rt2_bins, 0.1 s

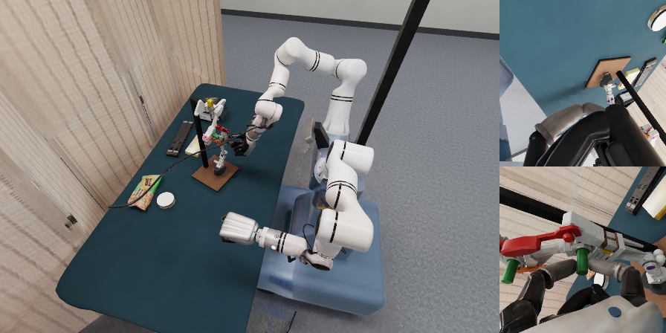R 436 -12 218, 98 10 -17, -12 -40 -91, 12, tips 14 97 113, 5 113 148, -8 77 94, -25 82 78, -43 76 77. L 296 374 228, 31 -62 -73, 91 -3 41, 0, tips 14 98 106, 43 104 136, 34 76 79, 51 74 70, 61 81 51. Camera 133 785 1053, 15 -63 -76, -97 -24 0

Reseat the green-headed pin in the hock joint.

0 129 130 126 128 128 128 249 128 128 128 128 128 128 128 128 128 128 128 128 128 128 128 128 128 128 128 128 128 255 128 128 128 128 128 128 128 128 128 128 128 128 128 128 128
